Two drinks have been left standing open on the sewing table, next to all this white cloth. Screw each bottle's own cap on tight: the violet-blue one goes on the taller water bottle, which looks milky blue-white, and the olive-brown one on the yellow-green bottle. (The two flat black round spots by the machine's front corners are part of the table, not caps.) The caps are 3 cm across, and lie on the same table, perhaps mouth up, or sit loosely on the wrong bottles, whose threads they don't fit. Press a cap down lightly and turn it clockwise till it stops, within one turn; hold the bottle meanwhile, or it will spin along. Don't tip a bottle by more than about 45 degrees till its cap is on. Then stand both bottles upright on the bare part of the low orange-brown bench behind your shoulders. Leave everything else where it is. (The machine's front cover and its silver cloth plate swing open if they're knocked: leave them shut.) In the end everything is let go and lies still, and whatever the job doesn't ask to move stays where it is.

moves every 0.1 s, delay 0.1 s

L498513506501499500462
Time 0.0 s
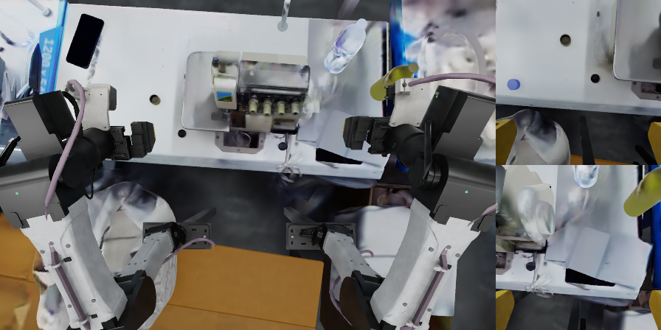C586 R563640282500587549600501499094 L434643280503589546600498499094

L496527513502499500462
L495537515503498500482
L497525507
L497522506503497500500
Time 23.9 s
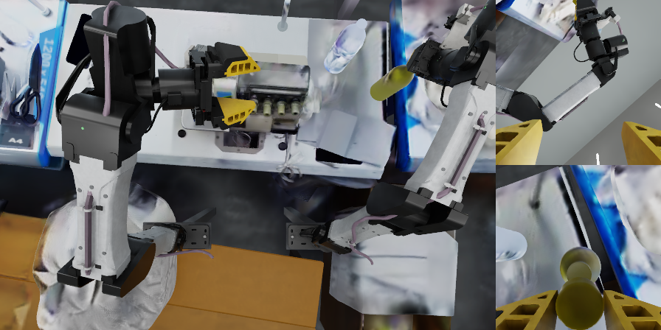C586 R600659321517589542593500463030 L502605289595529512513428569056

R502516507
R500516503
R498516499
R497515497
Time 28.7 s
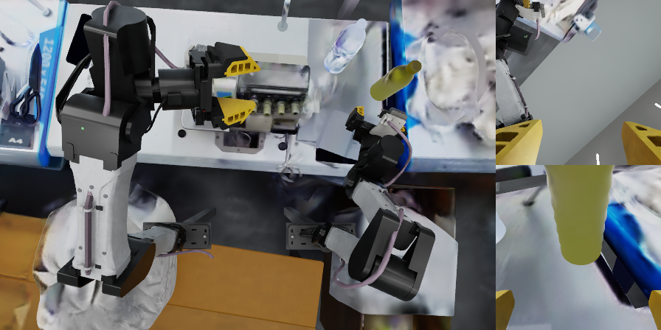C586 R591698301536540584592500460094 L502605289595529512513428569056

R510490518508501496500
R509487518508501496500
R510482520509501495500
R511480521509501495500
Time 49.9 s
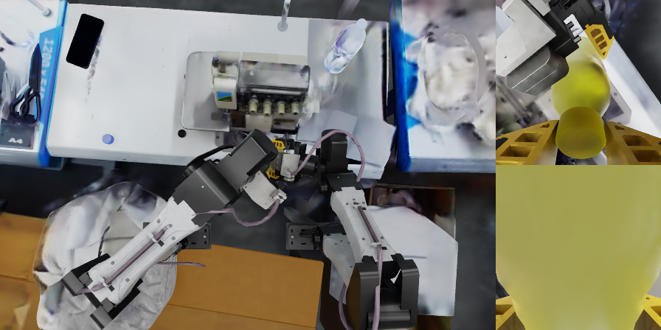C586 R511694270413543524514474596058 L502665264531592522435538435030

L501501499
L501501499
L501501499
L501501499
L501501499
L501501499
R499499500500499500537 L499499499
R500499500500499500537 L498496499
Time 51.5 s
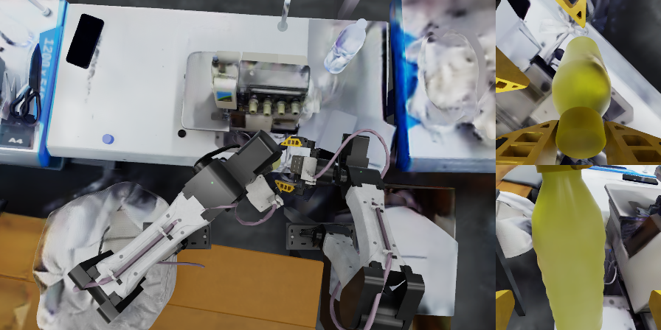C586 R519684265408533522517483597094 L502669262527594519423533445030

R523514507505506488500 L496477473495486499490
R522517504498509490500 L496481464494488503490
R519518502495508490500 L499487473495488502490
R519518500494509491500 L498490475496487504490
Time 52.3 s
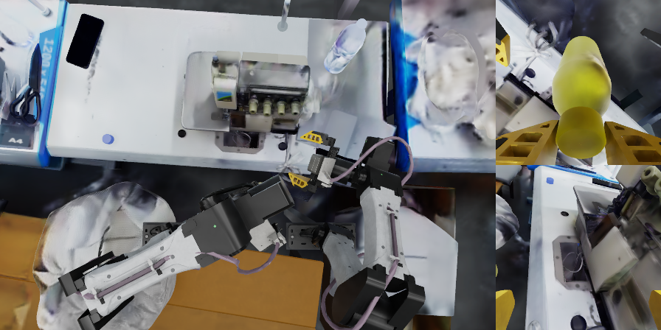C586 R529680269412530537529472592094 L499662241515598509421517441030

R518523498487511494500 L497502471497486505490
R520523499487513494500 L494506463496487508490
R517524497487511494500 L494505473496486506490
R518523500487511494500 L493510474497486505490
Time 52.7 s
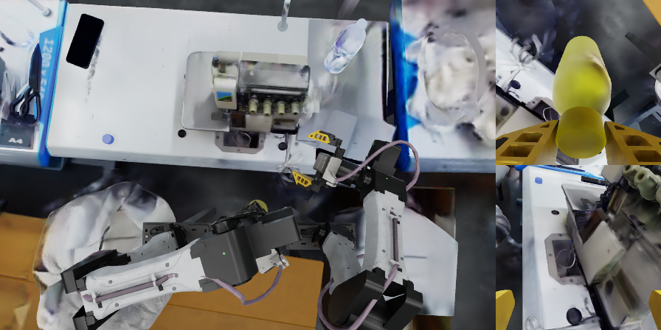C586 R532679270414529543536475590094 L498661230509599506420511440030

R520523503487512495500 L492516471498486506490
R523523506487513495500 L489521463497487507490
R520524503487511495500 L490519473497487506490
R520524505486511496500 L491522474498486505490
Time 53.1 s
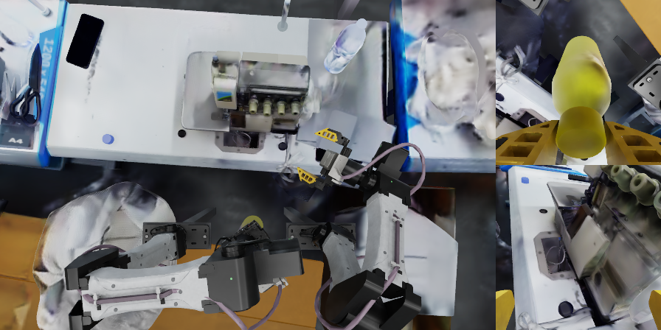C586 R536679272417528549544476587094 L496664219505600504420506440030

R523524508486512496500 L492525472498487505490
R525523511485514496500 L489530466498487506490
R522523508486512496500 L490525475498486506490
R523522511485512496500 L490526476499486505490
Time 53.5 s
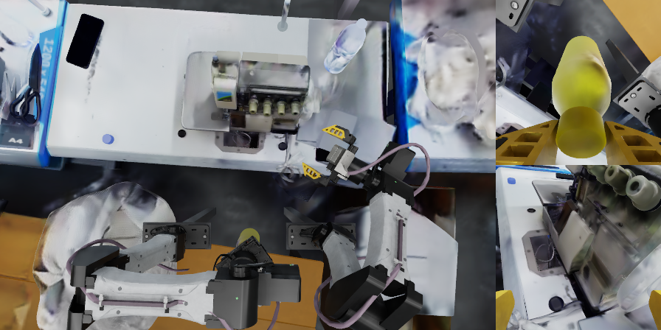C586 R540679275420527554550479584094 L495671209502600502420503440030

R526522515486513496500 L490529475499487504490
R530521520486514496500 L488534470500488504490
R527520516486513496500 L487528479500487505490
R527520517486513496500 L488528479500486504490
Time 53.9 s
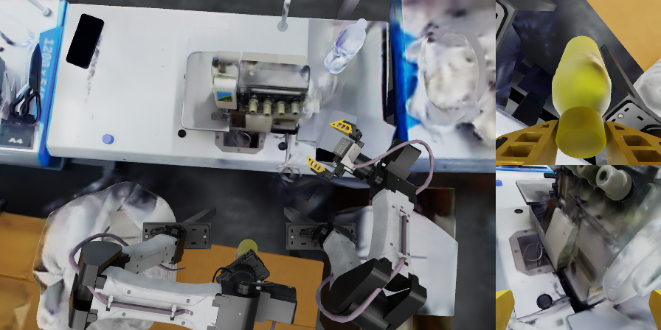C586 R544679279423526558555482581094 L494679200501600501420502440030

R529520519486514496500 L489531478500487503490
R532519523486515496500 L488536474501488504490
R528520518486514496500 L487530483501487505490
R529521519485514495500 L487531483502487506490
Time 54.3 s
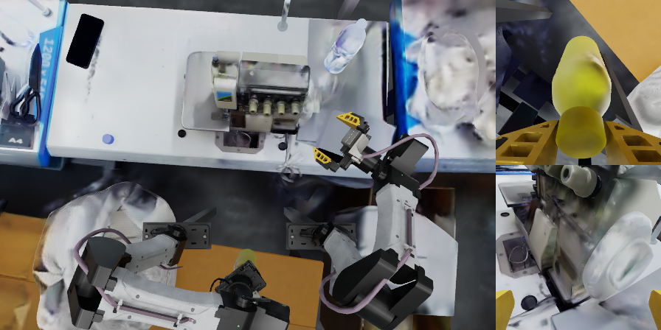C586 R548679285425525562560485579094 L493687192503600500420502439030

R531522522486515495500 L488536480502487505490
R535522526486516494500 L486542476503488506490
R531523520486515495500 L485535485503487507490
R531522520486515495500 L485535486504487507490
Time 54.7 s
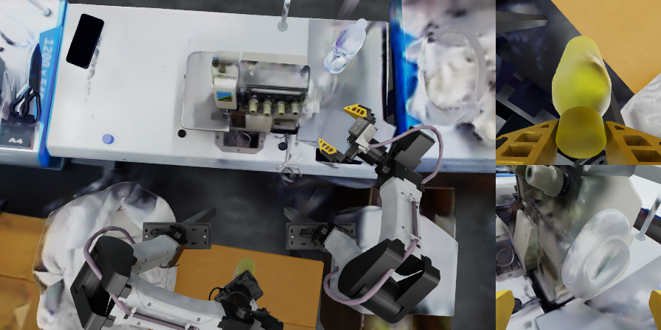C586 R553678291428526565564488576094 L491696182503600499421502439030

R533522523486516495500 L487536482503487505490
R536521527487517495500 L487541478503488505490
R532522522487516495500 L485534487504488506490
R532523521486516496500 L484535488505488506490
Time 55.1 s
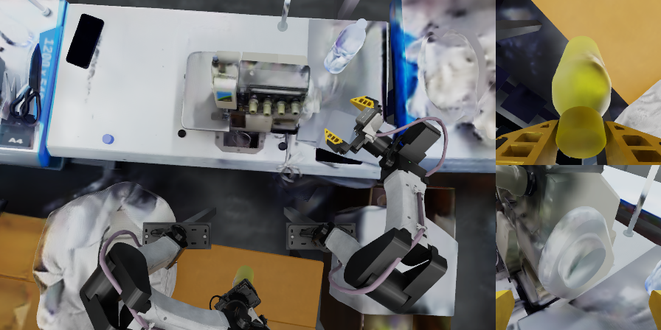C586 R556678296430526567567490574094 L490704175503600498421501439030

R534522523487517496500 L485537485504488505490
R537521527487518495500 L485542481504488505490
R533522522487517496500 L485535490505488506490
R534522523487517496500 L484535491506488506490
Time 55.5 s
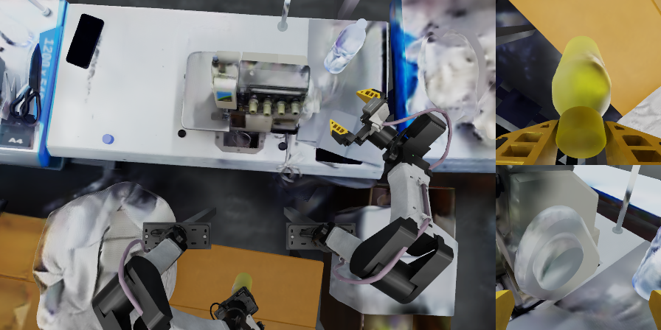C586 R560678301433527569570493571094 L489713166503600498421501438030

R535522525488517496500 L485537488505488504490
R538521529488518495500 L485542483505489504490
R534521523488517495500 L486534492505489504490
R535522525488518496500 L487535494506488504490
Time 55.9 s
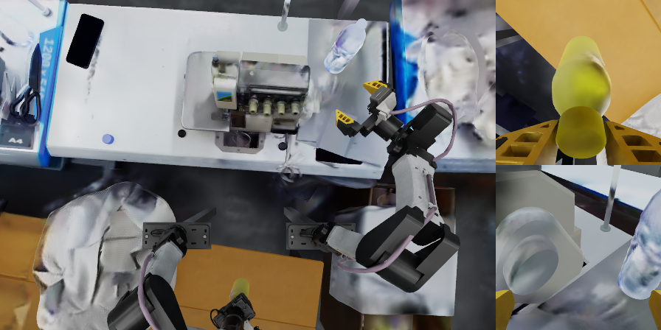C586 R565678307436528572574495568094 L486723159502600498421500438030

R536522530489518496500 L490537490504489503490
R536523530489518497500 L490537490504489503490
R536524533490519498500 L490537494505489503490
R534525537490519499500 L493536495504489502490
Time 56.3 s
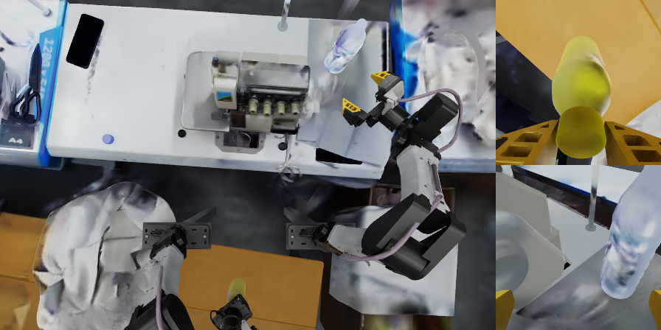C586 R570678314439528575577496564094 L484733154500600500422500438030

R529524530490518499500 L496528496503490501490
R522526529490517500500 L496525502503490502490
R519525529492517500500 L496523504503490502490
R517526530493516500500 L496523505503490502490
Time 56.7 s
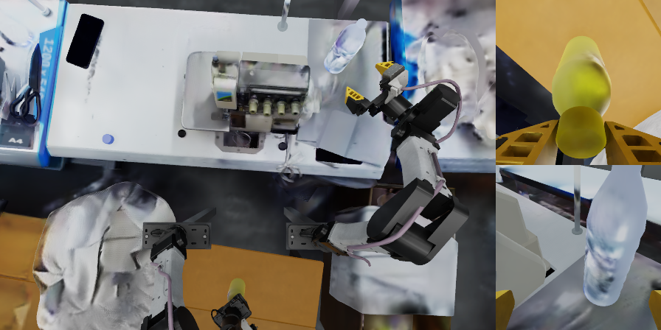C586 R572679322442526577579497561094 L484740151500600499422500437030

R519526522491516500500 L494518508504491502490
R519525520492516500500 L494516508504491502490
R519522520494516499500 L494516507504491502490
R517523520493515499500 L493518508504491502490
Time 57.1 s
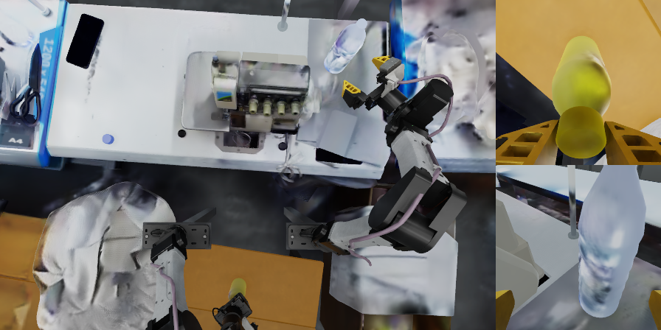C586 R571681326442523578580498560094 L484744151501600499423500437030

R517524519492515500500 L493517509504491502490
R518523520493515499500 L494516508504491502490
R519521520494516499500 L493516509504491502490
R518521520495516499500 L493516510504491502490
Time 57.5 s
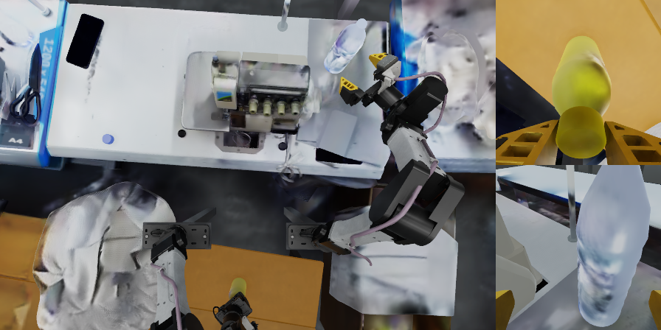C586 R570682329441522578580499560094 L484746151501600499423500437030

R519521518494516499500 L494514509504491502490
R520522515492516499500 L493512510504491502490
R522521513492516498500 L492511510505491503490
R522519513493515498500 L493510510504491502490
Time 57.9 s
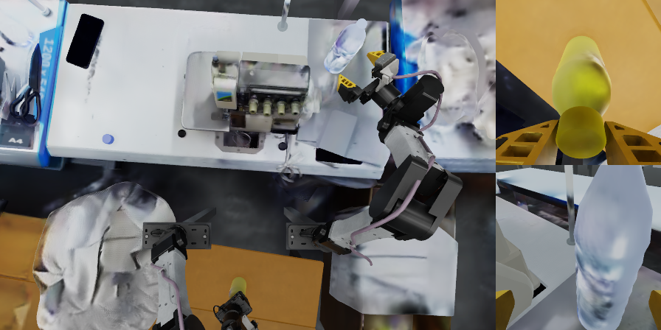C586 R569683331441520578580500560094 L484747150501600499423500437030

R522519512493515498500 L493509510504491502490
R522519512493515498500 L493509510504491502490
R521517511494515497500 L494508509504492502490
R519513510496513496500 L495506507503493501490
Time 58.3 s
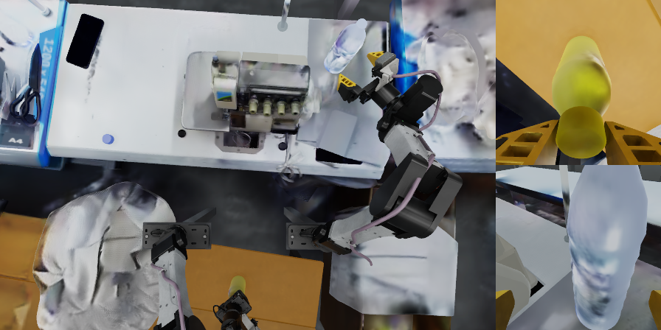C586 R570685331443522579582502558094 L484749151500600500425500434030

R516508508497511496500 L497503505502495501490
R513506506498509496500 L497503505502497501490
R510503505499507497500 L497503505
R507502503500504498500 L497503505
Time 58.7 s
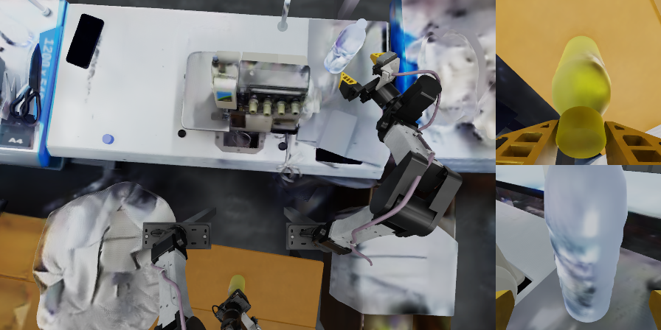C586 R573687333450525583586502551094 L483749151500600501428500431030

R504501502 L497503505
R502501500 L497503505
L497502504
L497502504
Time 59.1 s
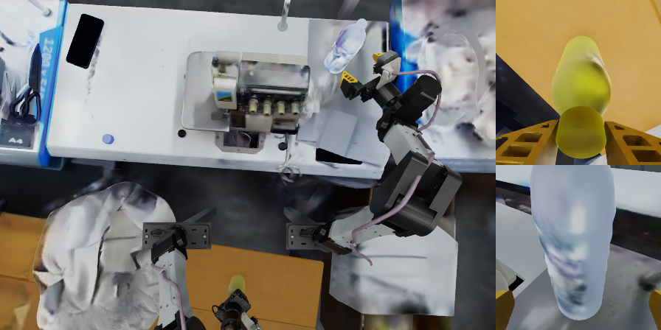C586 R574688334453526584587501549094 L483749151499600501428500430030

L497502503
L498502503
L498502503
L498502503
L498502503
L498502503
L498502503
L498502503
L498502503
L498502503
L499501502500500500540
L499499500500500500540
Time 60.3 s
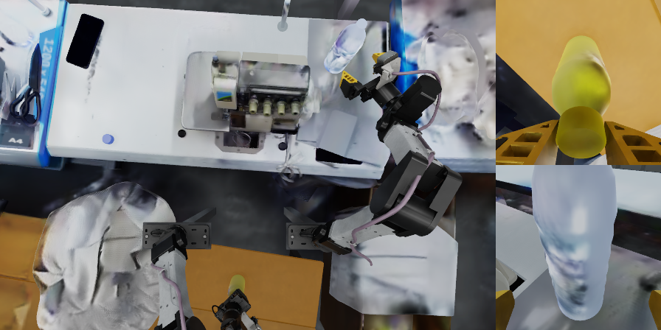C586 R574688334452526584587502549094 L483749152499600501428500430034

L499498500500500500540
L506493490497500498526
L508476488496500498521
L508461489496500498508
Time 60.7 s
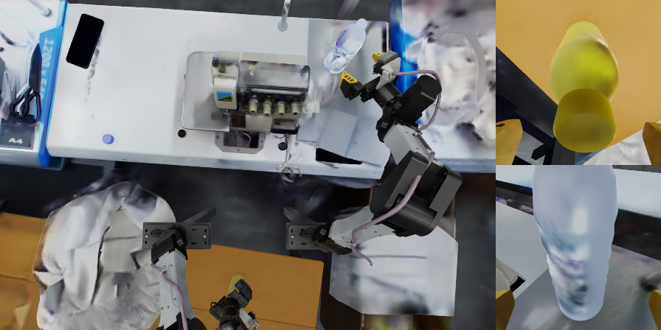C586 R574688334452526584587502549094 L480751155496600506428501431090

L512447483494500496500
L518450475490500493500
L521452482489497494500
L520453494490494496500
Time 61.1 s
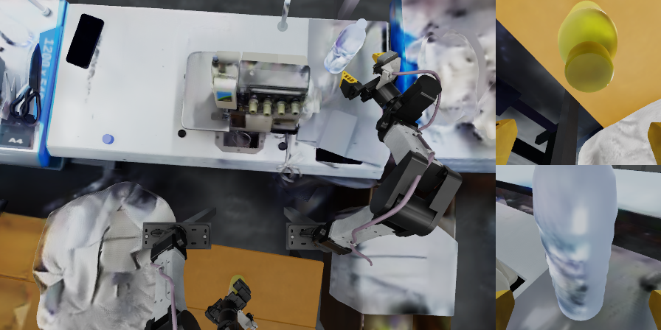C586 R574688334452526584587502549094 L479742158494599509428502430094

L520449502490491497500
L519459499490493496500
L516469508491491498500
L514476519492489501500
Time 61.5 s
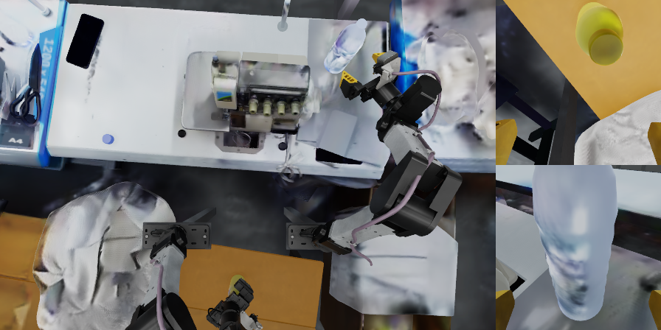C586 R574688334452526584587502549094 L481732161493600506433500425094

L515475530492486503500
L516477518491490500500
L515477517490491499500
L515477521491490500500
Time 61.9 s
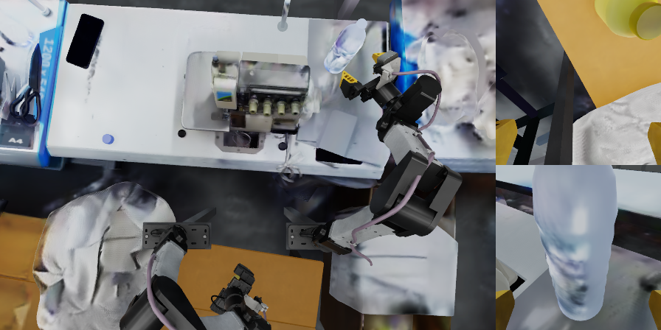C586 R574688334452526584587502549094 L482728172486599504445496416094

L515476530491487501500
L516480519492491498500
L515480520492491498500
L514479524492490499500
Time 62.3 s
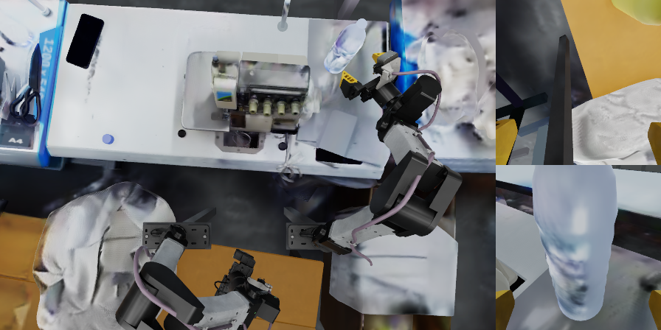C586 R574688334452526584587502549094 L483725182480598499458491410094

L515477532493487499500
L516480521493492497500
L514480522494492496500
L513479526495490496500
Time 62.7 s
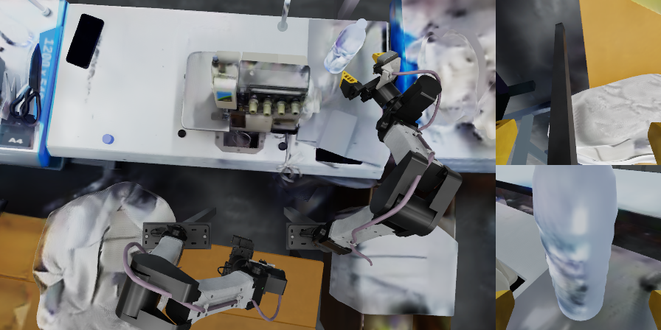C586 R574688334452526584587502549094 L483721193473596494472487405094

L515476534496487496500
L514475536497486495500
L515474537498486494500
L517474537500487492500
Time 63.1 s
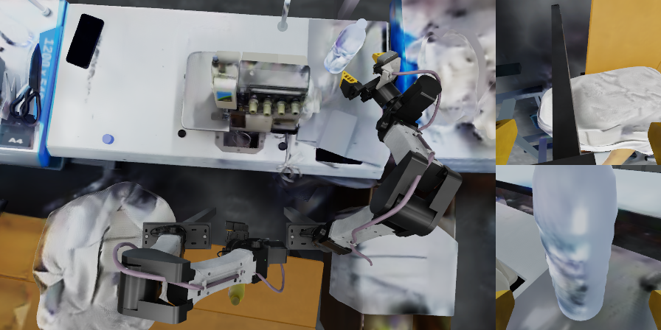C586 R574688334452526584587502549094 L480717204467593488491484402094

L516473540502487492500
L512473542504487492500
L510474542506487492500
L507474544508487492500
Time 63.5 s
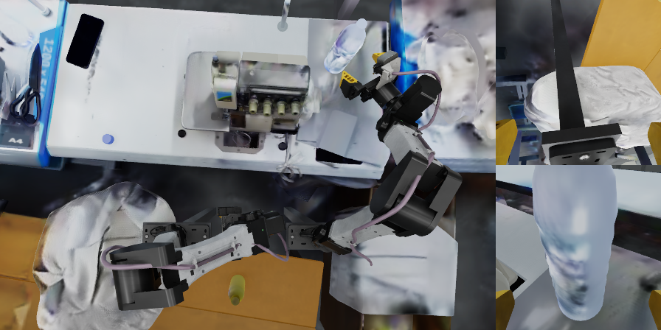C586 R574688334452526584587502549094 L478712214466592480510483402094

L503473545509487493500
L502474544510487493500
L499473545511487493500
L495472546512487494500
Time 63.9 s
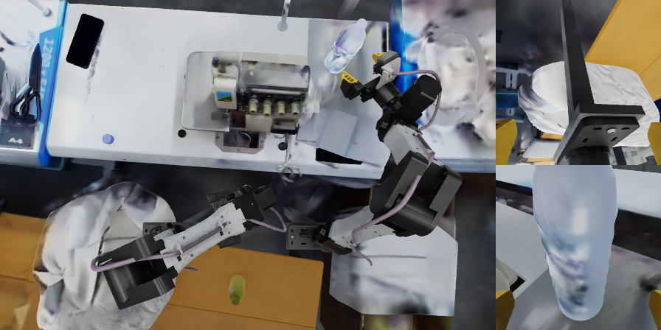C586 R574688334452526584587502549094 L475707224467592478528487405094

L494472544513488494500
L492473544514488494500
L489472545515487495500
L488472544514487496500
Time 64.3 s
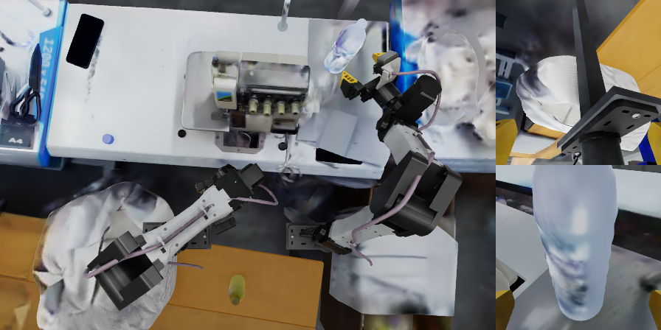C586 R574688334452526584587502549094 L470702234470593478544493410094

L484473544515487496500
L481474545515487496500
L477473545515487497500
L474474544515488497500
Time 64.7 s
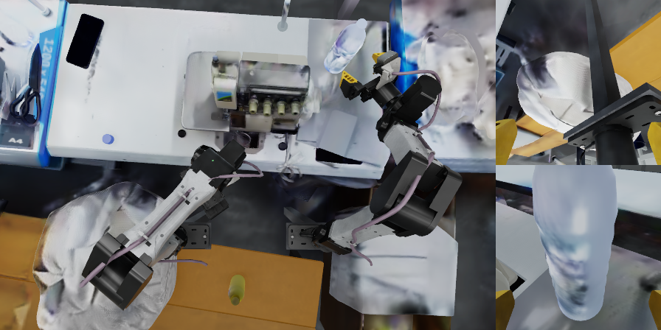C586 R574688334452526584587502549094 L463698245472594479559499419094

L471476542515489497500
L468477541515489497500
L476479535514493498500
L475480535514494497500
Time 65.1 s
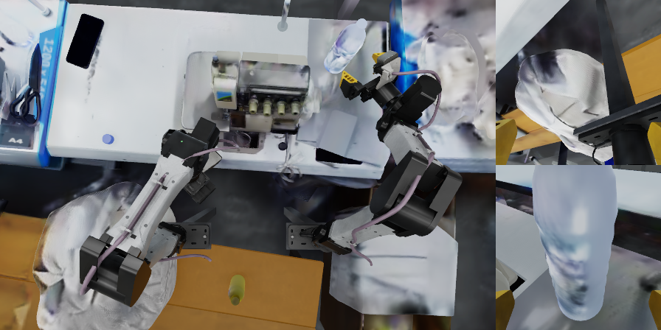C586 R574688334452526584587502549094 L454695253475595480572504430094

L471482535514493497500
L464483538514491497500
L471483532512495499500
L470486531511496499500
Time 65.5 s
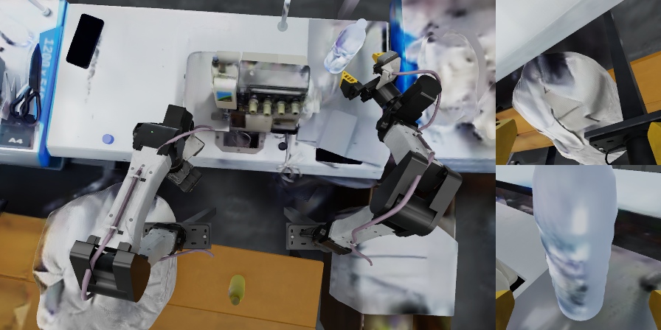C586 R574688334452526584587502549094 L445694260480596482579505439094

L466488531511495498500
L459489533512494498500
L468487528510496498500
L468489526510498498500
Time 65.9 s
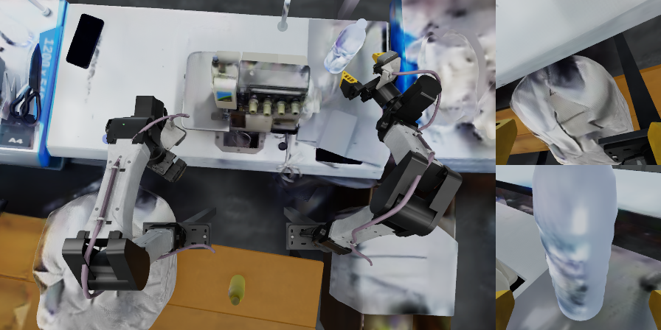C586 R574688334452526584587502549094 L434695266483597484585506447094

L464491528510497497500
L458492529511495497500
L468490525510497498500
R495502507502501501500 L468490524510498497500
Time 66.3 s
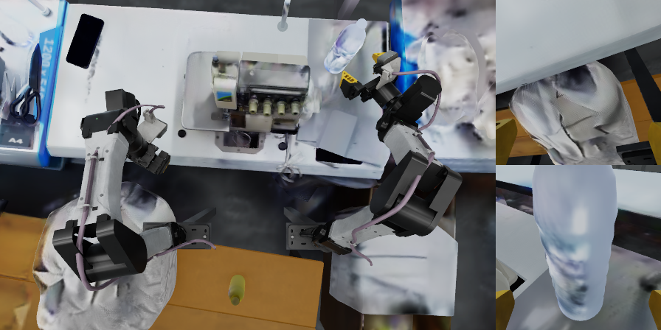C586 R574688334452526584587502549094 L423697270486598485588505453094

R490505514503501502500 L465491526510498496500
R486510517502501504500 L457492529511496496500
R486512514499501505500 L466490524510498498500
R488509514499501506500 L466490525511498498500
